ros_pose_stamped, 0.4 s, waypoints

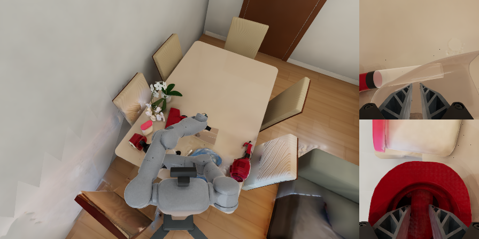R 435 292 61, 70 64 -32, -16 -29 -94, 19. L 534 -173 110, 36 -21 -91, -52 -85 -1, 9. Camera -146 38 1389, 50 -3 -86, -1 -100 2
right_pose: {position: {x: 0.4350, y: 0.2919, z: 0.0608}, orientation: {x: -0.759, y: 0.288, z: -0.264, w: 0.520}}
right_gripper: {position: 0.0189}
left_pose: {position: {x: 0.5341, y: -0.1732, z: 0.1100}, orientation: {x: 0.940, y: -0.265, z: 0.208, w: 0.054}}
left_gripper: {position: 0.0093}

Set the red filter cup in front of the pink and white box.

right_pose: {position: {x: 0.4322, y: 0.2941, z: 0.0609}, orientation: {x: -0.761, y: 0.284, z: -0.263, w: 0.521}}
right_gripper: {position: 0.0000}
left_pose: {position: {x: 0.5190, y: -0.1700, z: 0.0949}, orientation: {x: 0.942, y: -0.273, z: 0.186, w: 0.051}}
left_gripper: {position: 0.0100}
